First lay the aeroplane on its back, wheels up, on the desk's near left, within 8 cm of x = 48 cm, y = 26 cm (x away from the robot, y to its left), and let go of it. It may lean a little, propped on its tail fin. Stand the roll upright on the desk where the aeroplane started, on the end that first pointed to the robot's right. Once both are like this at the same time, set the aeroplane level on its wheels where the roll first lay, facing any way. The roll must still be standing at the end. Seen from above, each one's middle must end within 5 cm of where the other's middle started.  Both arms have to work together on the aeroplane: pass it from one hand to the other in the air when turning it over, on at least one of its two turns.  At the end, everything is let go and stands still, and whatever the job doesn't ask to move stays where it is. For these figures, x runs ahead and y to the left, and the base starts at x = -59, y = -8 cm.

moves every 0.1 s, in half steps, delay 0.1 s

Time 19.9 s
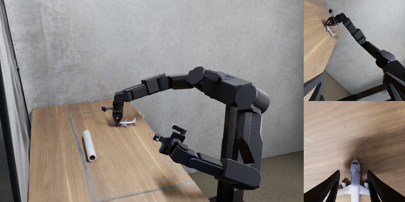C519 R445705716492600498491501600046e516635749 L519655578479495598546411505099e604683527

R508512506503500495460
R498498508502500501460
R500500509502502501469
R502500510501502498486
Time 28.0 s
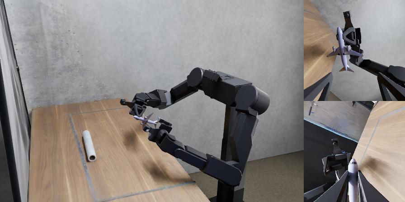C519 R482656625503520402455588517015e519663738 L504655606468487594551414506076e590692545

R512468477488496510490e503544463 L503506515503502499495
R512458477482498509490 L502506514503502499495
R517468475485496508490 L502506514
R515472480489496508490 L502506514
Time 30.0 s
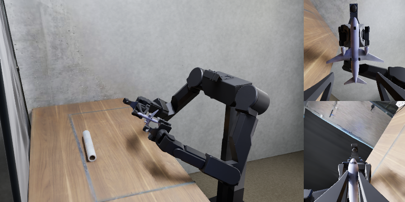C519 R488647614508499400450587495015e520679723 L504656609469486594551414504071e589693547

hold
L500500509498494499495
L501502516495490497495
L510498537489484499484
L511494548486476502487
L515486557489482503487
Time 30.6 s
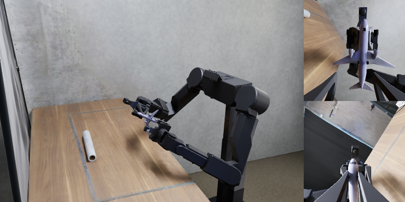C519 R488647614509499400450587495015e520679723 L502659612456493590546413516055e590694548

L510484559494490504495
Re505510491 L500484543495496504500
Re505512489 L499488529
R499496497 L496494512
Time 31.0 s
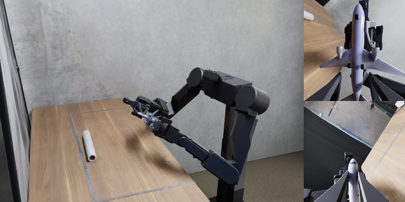C519 R488647614508500400449586496015e520679723 L502658621450497586545414523046e590696552

R505502494 L497492505
R505504496 L497494501499500502460
R504504497 L497494501499500502460
L498494499499500502469
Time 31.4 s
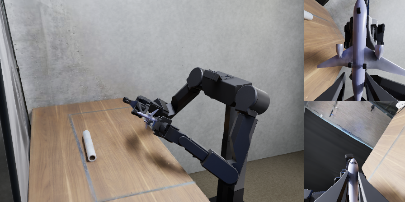C519 R487647614508499400449586495015e521680722 L502657623450497587546414523024e589696553

L496496498499500502486
L496496498499500502486
L496498498498500499486
R501500498500500500531
R501500498500500500531
R502500501500500500526
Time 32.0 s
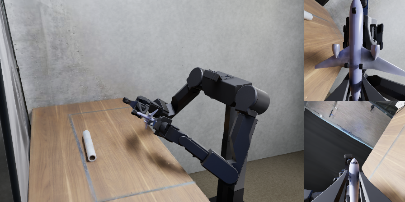C519 R488647614508499400450586495028e521680722 L502658623450497586545414523015e589696553

R496502503502502501507
R496502503
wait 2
R498500513 L502498496
R497500523 L504500493
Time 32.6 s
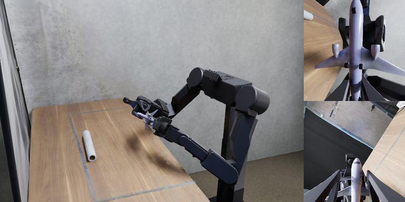C519 R488646613508499400449586495044e521680722 L502657623450497586545414523015e589696553

R490506542503500504500 L506506485493502501490
R484514553507498504500 L504512479487502498490
R465524550516496508500 L501518471479504496490
R451526542520494515500e489478517 L503524472475506496490
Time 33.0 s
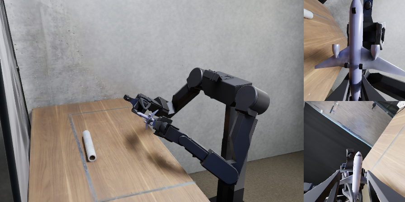C519 R488646620512502401445583495044e522678726 L503658622452501588546415526015e588695551

R434530527524496519500e474476498 L498528474471506496490
R429516515520496522500 L497532476469508495490
R431516512524494524505 L494532477469508495490
R433530513527492521505 L493532474470506493490
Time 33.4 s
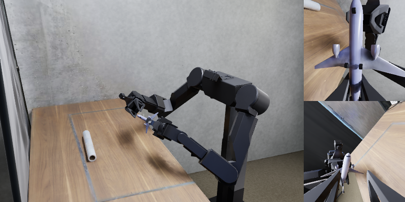C519 R480651625517520404432573503045e517673727 L503663619459519589546420539015e585689543

R435528514526492520500 L493534474468508492490
R433526513525494522500 L493532474467508494490
R435526514527494523500e455440495 L491530473469506495490e479466476
R435524514527494523500e454434497 L495532475470506493490e481468479
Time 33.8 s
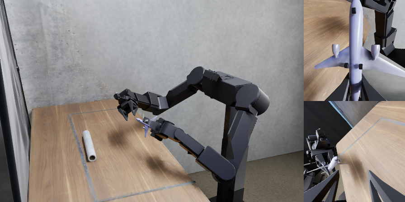C519 R471657627520540411419558508048e510666724 L502668616466540585547429552015e579681538

R432528519528494524500 L494532477471506492490
R434526515526494520500 L493530474469508495490
R437528513526492520505e462442483 L492530471469508495490
R441522506523490521505e461436480 L494532472470506493490e477442466
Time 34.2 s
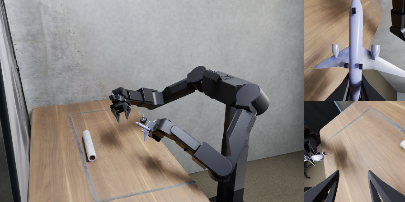C519 R461662629518560422409540510049e502656722 L502674613474558577549439562015e574674534

R438526515528494524500 L494532472470506493490e474436467
R433526522527496523500 L496530469467508494490
R439524514525492522500 L495530470470506493490
R442522504523492521500e469444468 L495532475470506493490
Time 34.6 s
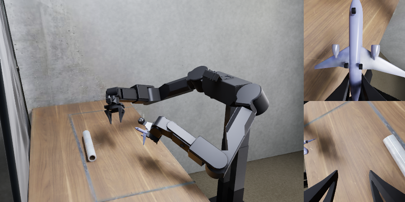C519 R450667632510576436402519507052e496647718 L501679610481574564552452571015e568664530

R445520503523492521500e468436470 L494528477469508495490e468432484
R441522519530492524500 L493526478471508494490e465420484
R439522518525494522505 L494526472467510494490
R445522506523492521505 L494532468470506493490
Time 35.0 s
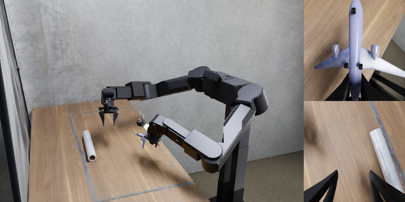C519 R440672634500588452400500500053e491638712 L501684607488587548556466576015e562652529

R448522500523492521505e479460458 L494532477470506493490
R446516504522492523500e480456460 L495526484471508494490e461432509
R443516515527492525500 L494522490472510497490e457422514
R448518509523492521500 L491522478466510496490
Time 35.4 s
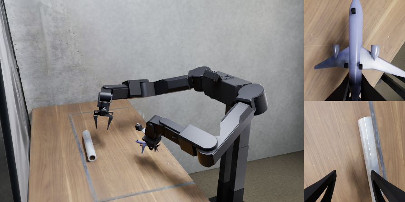C519 R430677636486594468402482490058e487632705 L500690602494595530559479578015e557643530

R471510499512496511500 L495516488482504495490
R471506499511498510500 L497516496486504497490e476458517
R467506503513494514500 L497514489483506498490e476446517
R468506501513494514500 L494512486479506498490
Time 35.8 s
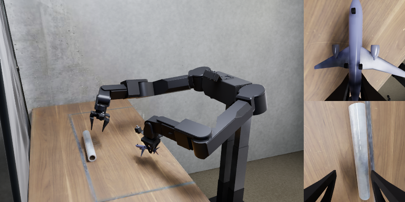C519 R424681637477595479405473482058e486631700 L500694600497599516562489577015e551634533

R481500497507498508500 L496508495490502497490
R484500501506498505500 L499510497492502498490e484466514
R480502503506498505500 L497506494494502499490e483456516
R481502502508498506500 L496502491489504499490
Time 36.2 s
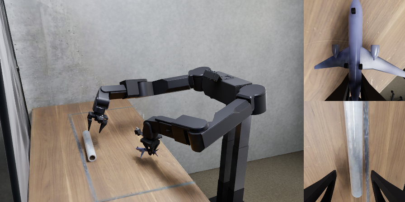C519 R420682638471594484408468477058e485629697 L499696599499600508565494576015e548628536

R483500498507498508500 L497504496492500498490
R485500499505498507500 L499508497494500499490
R485498499506498505500 L498506499496502500490e486468518
R485498499506498505500 L496504495494502499490e485460519
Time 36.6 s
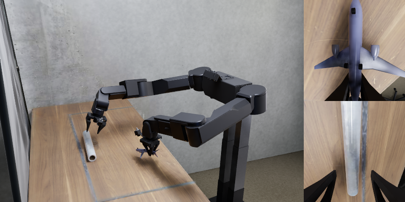C519 R417684639467594488410465472058e485628695 L499697598500600504566497575015e546623538

R488496496 L495498493491502500490
R494496499
R496494500
R496494500
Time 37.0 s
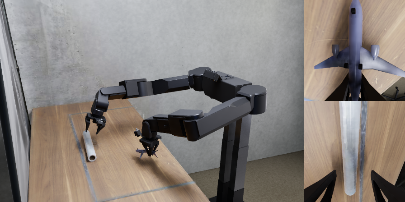C519 R416684638466593490411464471058e484628694 L499697598500600501566499575015e544619540

R496494500
R496496500
R496496498
hold
hold
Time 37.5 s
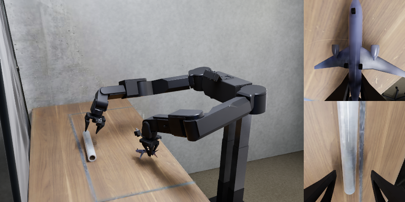C519 R416683639465593490411464471058e484627693 L499697598500600501566499575015e544619540

hold
hold
R499512502 L502504501501500503490
R499522502 L503506499500500504490
R495550506501502498500 L506514497495504509490
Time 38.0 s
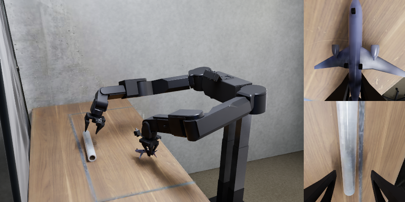C519 R415684638465593489411463472058e484627693 L498697597499600501566500575015e544619540

R494574503 L507520495494506515490e500492500
R494592503503504495500 L513526496494506517490e502496496
R494602503505502494500 L514524489490508520490
R495588506505502494500 L513518497496508516490
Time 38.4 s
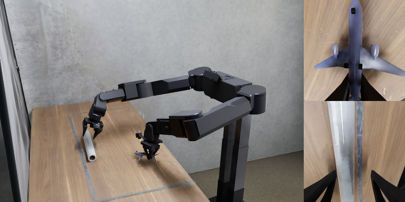C519 R411692637464592487412461473058e484628688 L497701597486599496567512574015e544619541

R495570509505504496500 L517524498498506508490
R498550512504504497500 L513522493
R503542515505502496500 L513522493
R506534510 L513518493
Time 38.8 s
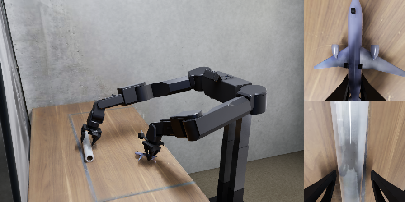C519 R409701636464593488411462473058e483630681 L497703597479598494568519571015e543620541

R507528508 L510514494
R508522506504500497460 L506510492500498500531
R508520506504500497460 L506510492500498500531
R508518506504500497460 L508510493501500498526
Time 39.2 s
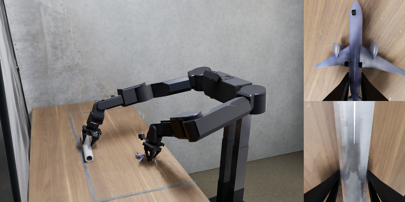C519 R409702637465593488411463473044e483630680 L497704597479598494568519571029e543620541

R508518506503500499460 L510510494501500498507
R507518504501500498460 L508508493
R509518505502500496460 L506504497
R508518506 L504502502
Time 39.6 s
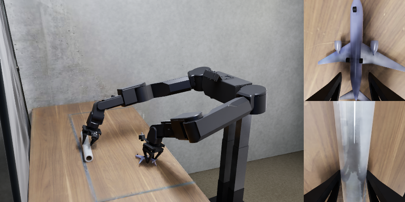C519 R409702637464593489411462473042e483630680 L498705596479598494568519571045e544621541

R512506504499500497490 L504492502
R513494505 L506484501
R520468510490502497490 L508458502
R519442515484504501490 L507434504
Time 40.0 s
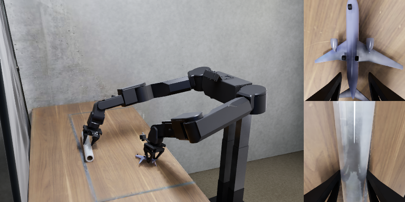C519 R411702637466593489410464474042e484631683 L500705596480598494568518571045e544621540

R518420530473506504490 L503418506e514458482
R518406534467508508490 L496408507501500507500e513452484
R523418543466508509490e536526627 L498432508502500505500
R527434548466508509490e543526617 L495450504
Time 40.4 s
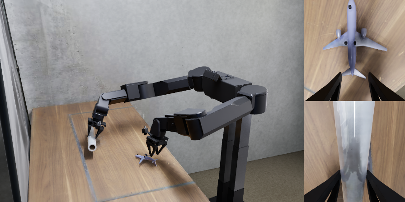C519 R416692645465591478409462486042e487634703 L503695596481598493568518571045e546616537

R525450531471504508490 L494466503
R522446536475504509490 L491474500
R523434539469508508490 L490478502
R522444541476506508490 L489478499e500470504
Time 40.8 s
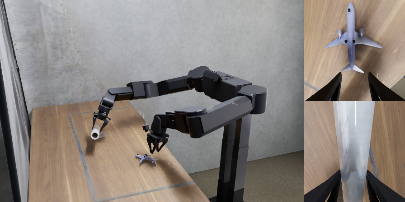C519 R421687653461585464409459500042e495638720 L504692597481598493568518571045e546614537

R520446549476508508490 L491480500e499468506
R524440541469508508490 L488478496
R525448538476504508490 L496494503
R522446550478508507490
